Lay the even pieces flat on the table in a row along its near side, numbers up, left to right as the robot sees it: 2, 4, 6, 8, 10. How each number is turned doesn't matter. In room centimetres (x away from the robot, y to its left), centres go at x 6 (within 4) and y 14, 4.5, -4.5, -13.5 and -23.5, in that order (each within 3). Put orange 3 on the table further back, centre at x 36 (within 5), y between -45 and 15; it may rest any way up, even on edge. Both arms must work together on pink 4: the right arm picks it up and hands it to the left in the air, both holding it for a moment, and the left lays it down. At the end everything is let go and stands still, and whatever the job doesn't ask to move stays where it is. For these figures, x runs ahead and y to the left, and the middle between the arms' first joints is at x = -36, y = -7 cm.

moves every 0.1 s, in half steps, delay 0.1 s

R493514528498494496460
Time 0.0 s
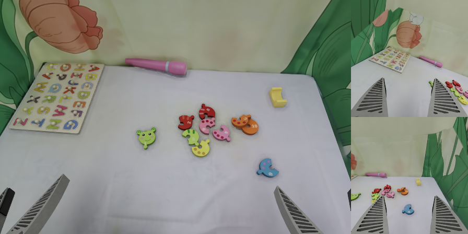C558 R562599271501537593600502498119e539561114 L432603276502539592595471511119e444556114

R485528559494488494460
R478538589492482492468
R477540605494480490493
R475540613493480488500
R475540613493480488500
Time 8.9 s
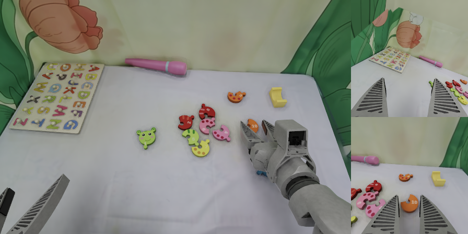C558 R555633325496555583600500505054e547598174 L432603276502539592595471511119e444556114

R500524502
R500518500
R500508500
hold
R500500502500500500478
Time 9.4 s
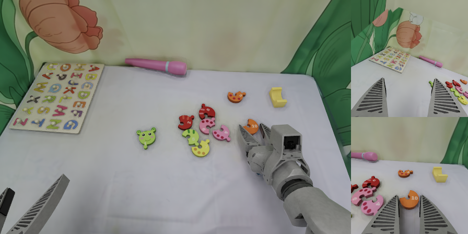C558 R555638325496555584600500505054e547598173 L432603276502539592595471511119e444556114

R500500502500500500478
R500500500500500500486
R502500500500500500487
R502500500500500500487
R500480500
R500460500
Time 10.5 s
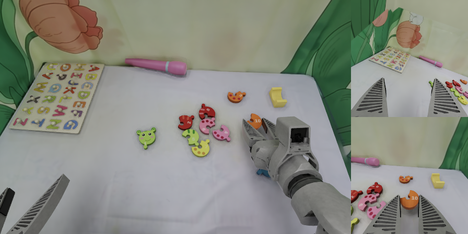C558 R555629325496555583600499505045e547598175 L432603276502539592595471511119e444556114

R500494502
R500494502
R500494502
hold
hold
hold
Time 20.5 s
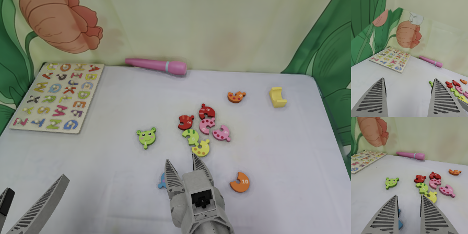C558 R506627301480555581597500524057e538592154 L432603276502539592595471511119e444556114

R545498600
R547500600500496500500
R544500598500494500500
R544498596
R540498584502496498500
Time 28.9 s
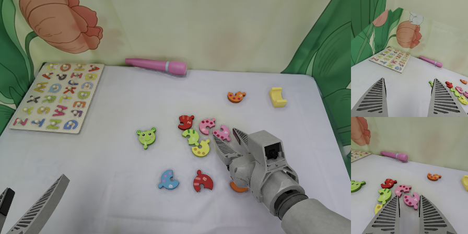C558 R534630317475556579595500530051e553598169 L432603276502539592595471511119e444556114

R500494510
R496494502
R496496502
R496496502
R496496502
R498496502
hold
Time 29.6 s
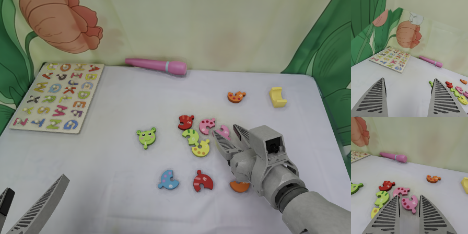C558 R534629318475555579595500530051e553598171 L432603276502539592595471511119e444556114

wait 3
R498514506
R497530512
R496534508
R498532502
R500528500
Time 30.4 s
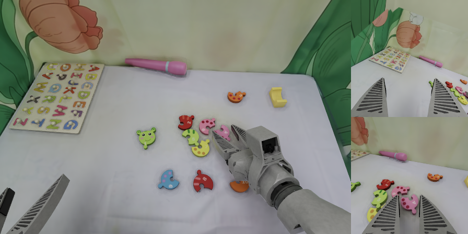C558 R534634320474555580595501530051e553598171 L432603276502539592595471511119e444556114

R500528498
R500516498
R500508496
R502504498500500498479
R502504498500500498479
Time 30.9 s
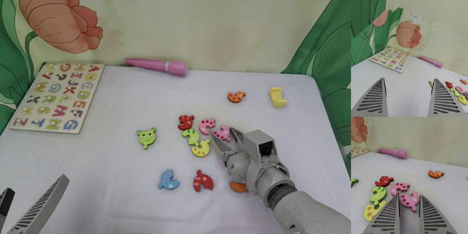C558 R533637320474555579595501530044e553598170 L432603276502539592595471511119e444556114

R500504498500500498486
R500504498500500498486
R502504498500500500486
R502482498
R502462498
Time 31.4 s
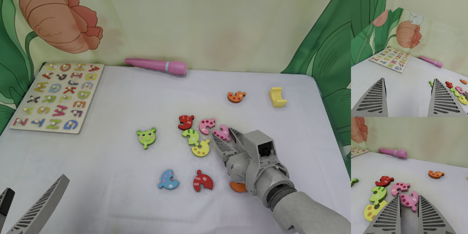C558 R534637320474555579595500530044e553598170 L432603276502539592595471511119e444556114

R500452502
R498454502
R498472502
R498486502
R498496500
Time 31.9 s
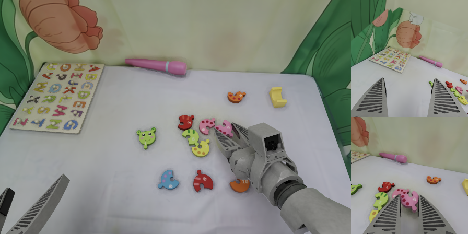C558 R534629320475555579595500530044e553598172 L432603276502539592595471511119e444556114

R498496500
R498496502
R498496502
hold
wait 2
R474490499506488496490 L513504511504512508460
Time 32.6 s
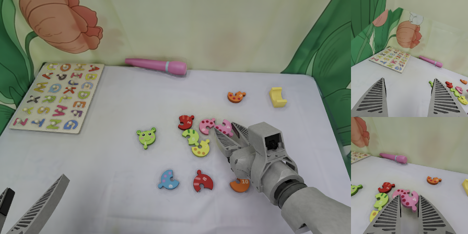C558 R534629320474555579595500530044e554598173 L432603276502539592595471511119e443557114

R448480498512474493490 L527508523511522514460
R432476499518462489490 L542512538517534521460e397530521
R430478499519456487490 L548514544521540525484e383538535
R434480501521454487490 L558514547521546527493
R442484503521454487490 L556514550521546527500
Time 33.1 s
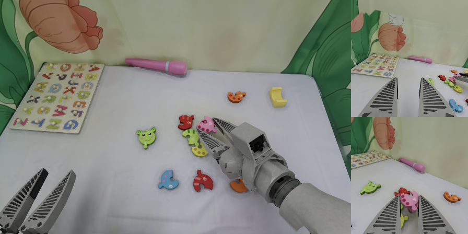C558 R518623320453547575580487558044e567597174 L442607284523529593597489480058e424563121

R450490500521454487490 L554512552523544527500
R456490500521454487490 L554512552523544529500
R458492502521454487490 L552512550523544529500
R460490504521454487490 L552512550523546529500
R464492506523454487490 L550512552523546527500
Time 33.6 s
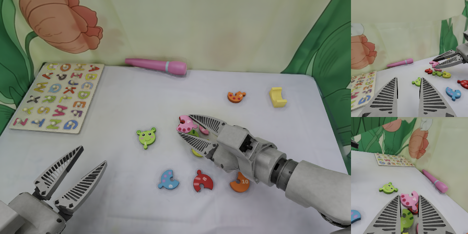C558 R506621319432541560552470580044e579593184 L454611294549522584584514447058e407574138

R468492505523454487490 L552510552523544527500
R470492505523456487490 L550510552523544529500
R470490509524456489490 L548510552523544529500
R468490507524454489490 L544510552523542527500
R466486510524456489490 L542508552523542527500
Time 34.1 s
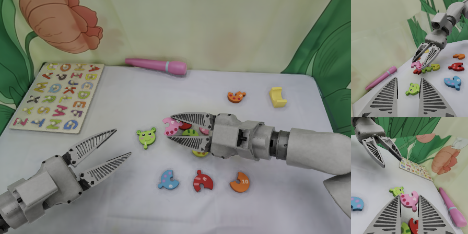C558 R495621318415541533509450586044e581588205 L469617306576523561548545424058e393580169

R468484511522460491490 L534504547521536523500
R472486509520464491490 L526498543519528519500
R478488507514474493490 L522500535515522515500
R482490507510482496490 L519500529513520513500
R488496503506490498490e499482526 L509498518506512508500
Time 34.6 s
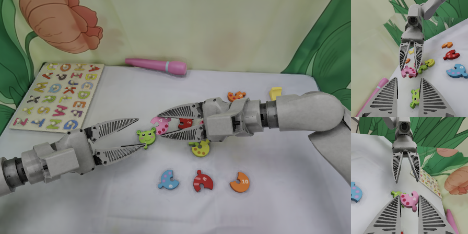C558 R490620319411543515484440578044e575582224 L477620313584529545522559422058e390579192

R494498500e508490510 L500494510
R504496506
hold
hold
hold
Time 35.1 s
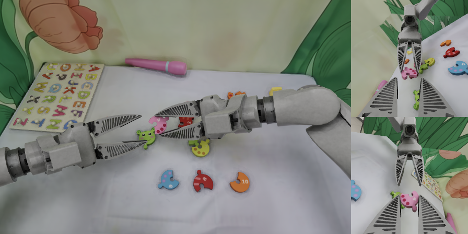C558 R489619319411544513481439577044e575580227 L477619315585530543518561423058e391579197

L510502506
L523506511
L527510515
L525510519
L519508517
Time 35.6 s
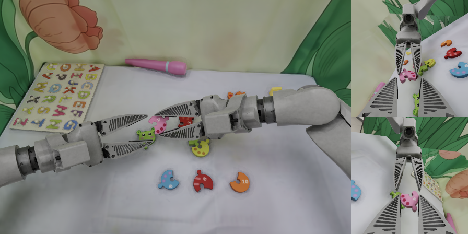C558 R489619319411544513481439577044e575580227 L482621317586530542517561423058e392580199

L513504513
L504504510
L500502506
L498502504500498500472
L500502504500498500472
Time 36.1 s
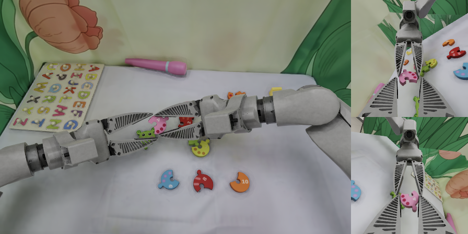C558 R489619319411544513481439577044e575580227 L484621318586529543517561423044e394581201

L500502502500498502487
L500502502500498502487
L498502500500500500487
hold
hold
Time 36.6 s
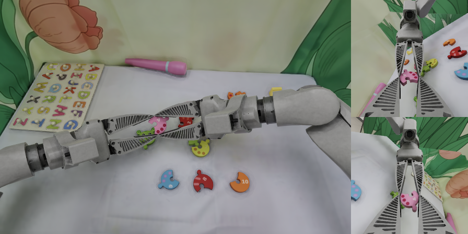C558 R489619319411544513481439577044e575580227 L484622318585530543517561423044e394581201

hold
hold
R500500500500500500520
R500500500500500500520
R500500500500500500515
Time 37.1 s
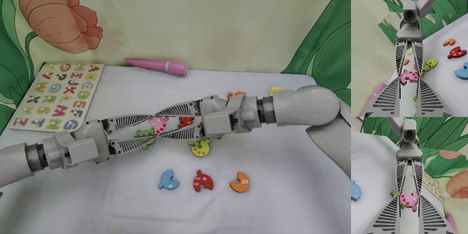C558 R489619319411544513481439577060e575580227 L484622318585530543518561423044e394581201

hold
hold
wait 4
L480512503498498500490
L460524504
L461520478486490495490
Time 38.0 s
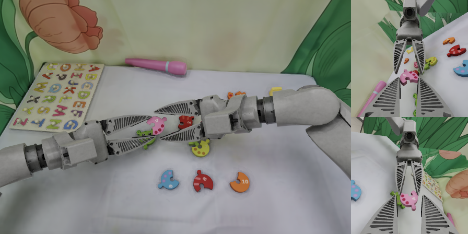C558 R489619319411544513481439577062e575580227 L481624319585530543518561423044e393581199

L472514453473482489490
Re516494499 L483522427463478488490
Re518492499 L484526421461476488490
R506500504 L484524421461476488490
L484524421461476488490
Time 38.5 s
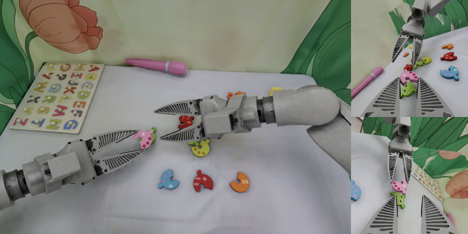C558 R489619319411543513481438577062e576579227 L474626307580534550536539415044e391580182

L484522421461476488490
R500504498 L486520421461476488490
L487522425463478488490
Re514492501 L487524431465478488490
Re516492501 L492536454478486493490
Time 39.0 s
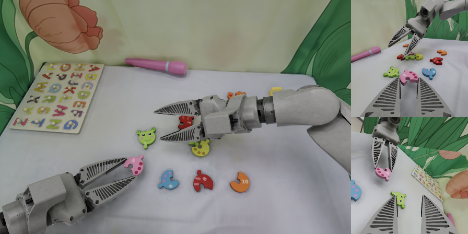C558 R488620319411543513481439577062e577579227 L469630288572543554558505418044e391576161

R504498504 L499548474488494497490
L498540492
L498528498
L500512502502498500514
L500504502502498500512
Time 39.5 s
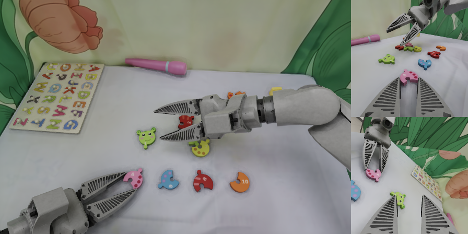C558 R489619319411544513481439577062e578578227 L469638285572545553560500420045e393576157

L500502500500500500509
hold
hold
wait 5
L496474496
L492446494
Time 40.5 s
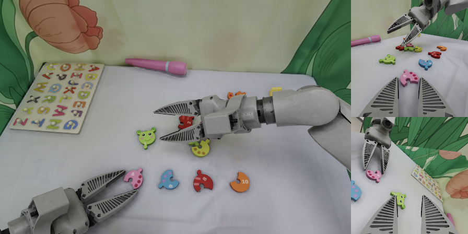C558 R489619319411544513481439577062e579578227 L468637285571545554560500420053e393576156

L470430493500492500500
L450430490500484500500
L424444491498472500500
L406454494498466498500
L398458493496464498500
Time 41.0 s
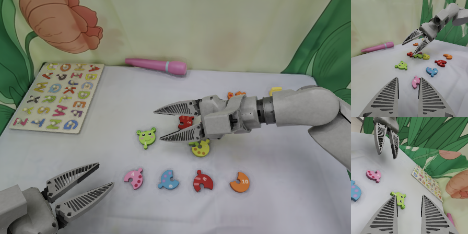C558 R488619319411544513481439577062e579578227 L452620285561545566573501432053e395570145

L398458495496464500500
L400458494498464500500
L398456495498464498500
L408460496498466498500
L420466498500470500500
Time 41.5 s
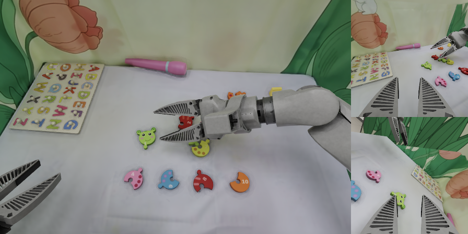C558 R488619319411544513481439577062e579578227 L425609285537546580591500458053e403566133

L440474499500478500500
L456480498498484500500
L478486501500492500500
L494492502
hold
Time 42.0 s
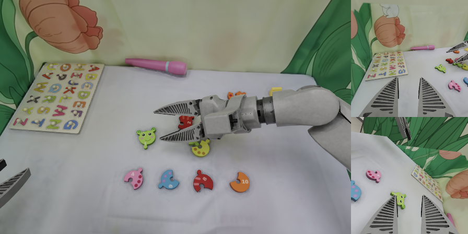C558 R488619319411544513481439577062e579578227 L415605285527547584595500469053e407567130

hold
L500496502
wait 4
R508504506492512502506
R517506511484524505506
R525518511476534507500
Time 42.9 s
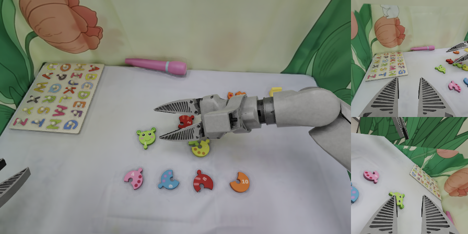C558 R489619321411543517486441579065e580579225 L415605285527547584595500469053e407567130

R529524511472540507500
R530528509470542507500
R530528509470542507500
R528528509470542507500
R528526509470542507500
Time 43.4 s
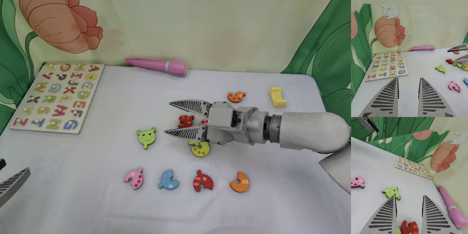C558 R496622326418542538522461589067e588583210 L415605285527547584595500469053e407567130

R528526507470542507500
R528526507470542507500
R526524507470540507500
R522522509470540507500
R518518509474534507500e457526486
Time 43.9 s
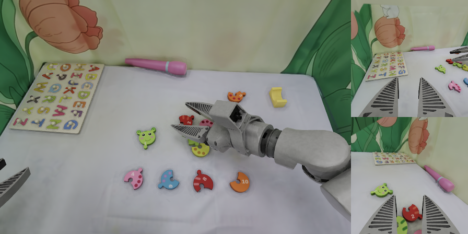C558 R504626330433549556557485581067e587587201 L415605285527547584595500469053e407567130

R514516505480528507500e456524490
R508512504484524507500
R506510502486518505500
R502504500492510502500
hold
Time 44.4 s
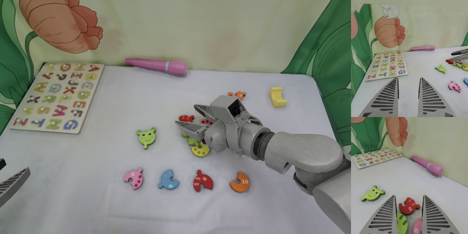C558 R508629331444555561573500568067e579591200 L415605285527547584595500469053e407567130

hold
hold
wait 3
R498516504
R496530506
R496534504
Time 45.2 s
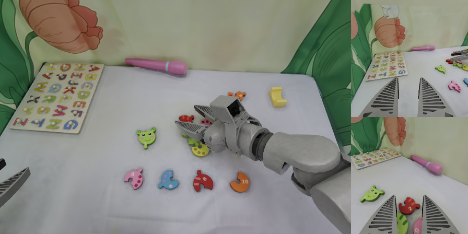C558 R508632332444555561574501567067e578592200 L415605285527547584595500469053e407567130

R498532504
R498528500
R498524498
R498512498
R498506498
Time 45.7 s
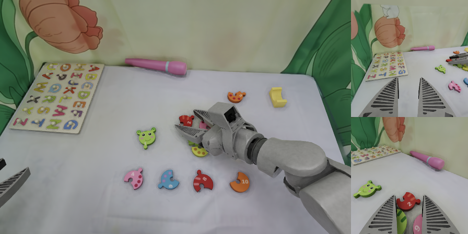C558 R508637333444555562574500567067e577592199 L415605285527547584595500469053e407567130

R496502498502498500478
R496502498502498500478
R498504498500498500487
R500504498500498500488
R500502498500500498488
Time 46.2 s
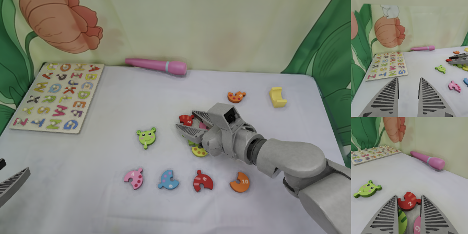C558 R507637333443554562574500568058e577592199 L415605285527547584595500469053e407567130

R500482498
R500462498
R502452504
R502454506
R502472504
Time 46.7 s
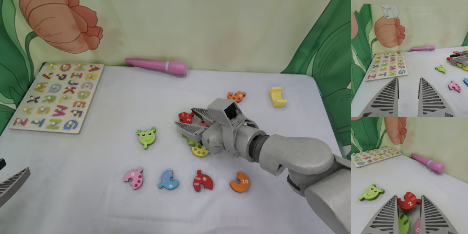C558 R507631332444555561574500568058e577592200 L415605285527547584595500469053e407567130

R502486504
R502496504
R502496504
R502496504
R502496504
R502496504
R502498502
hold
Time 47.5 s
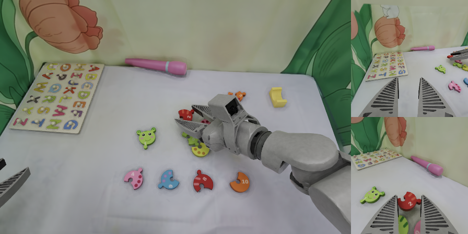C558 R507629332444555562574500568058e577592200 L415605285527547584595500469053e407567130

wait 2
R475498481
R448498462
R417502440
R407502432
R401500426
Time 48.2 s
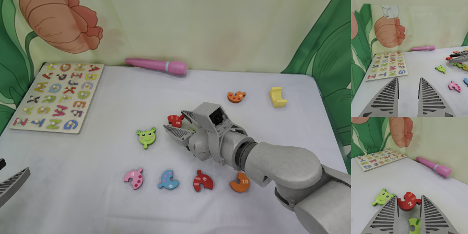C558 R497628325444555562574499567058e573594196 L415605285527547584595500469053e407567130

R403498428
R403498428
R405498428
R405496428
R403496430
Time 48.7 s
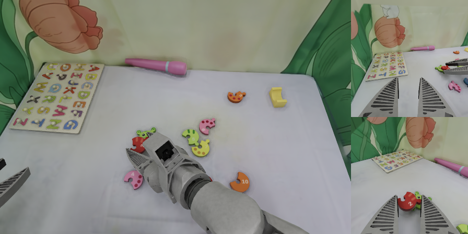C558 R470628306444555562574499567058e560598186 L415605285527547584595500469053e407567130

R405496432
R407496434
R423506443
R438518453
R465534476
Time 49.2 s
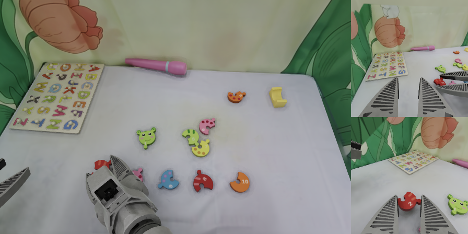C558 R451629292444555562574499568058e549598179 L415605285527547584595500469053e407567130

R486544491
R500540500
R498530496
R496514496500498500514
R496506494500498500512
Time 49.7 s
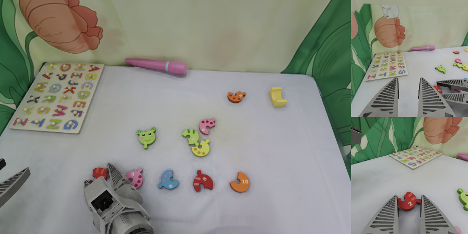C558 R449636291444555562574500567059e549598176 L415605285527547584595500469053e407567130

R496502496500498502509
R496500496
R498502496
R498502496
hold
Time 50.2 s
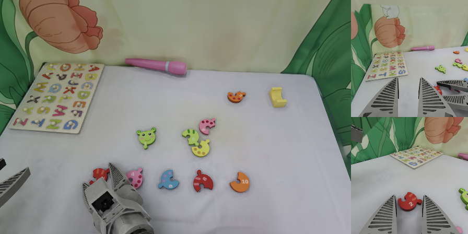C558 R448637290443555562574500568068e549598176 L415605285527547584595500469053e407567130

hold
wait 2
R504472498
R506442494
R518420489502500502500
R528412489506500506500
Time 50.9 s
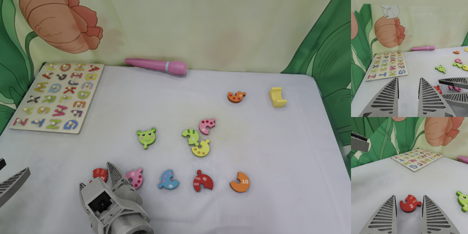C558 R449630289443554561573500568068e550598175 L415605285527547584595500469053e407567130

R541420484510502508500
R547430478510500510500
R537446480508500508500
R527460485506498506500
R514480489
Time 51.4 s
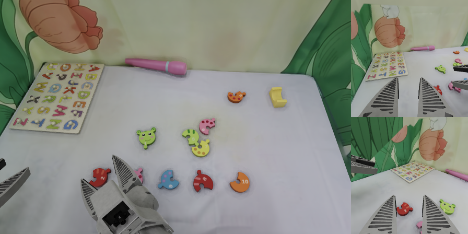C558 R460611286440545566574500568068e557598170 L415605285527547584595500469053e407567130

R504494494
R496500496
R496498498
hold
hold
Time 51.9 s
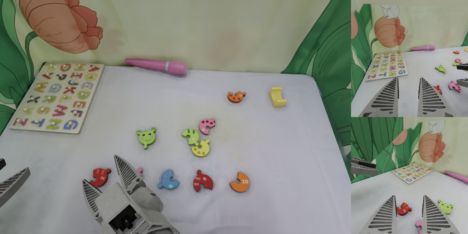C558 R460610285439544566574499568068e559597169 L415605285527547584595500469053e407567130

hold
hold
hold
hold
hold
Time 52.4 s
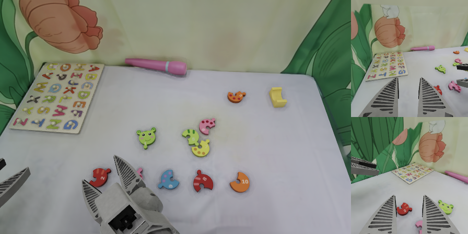C558 R460610285439544566573500568068e559597169 L415605285527547584595500469053e407567130

hold
hold
hold
hold
hold
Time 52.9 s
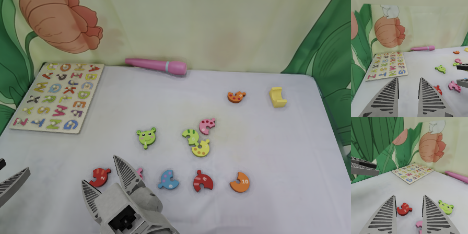C558 R460610285439544566573500568068e559597169 L415605285527547584595500469053e407567130

done
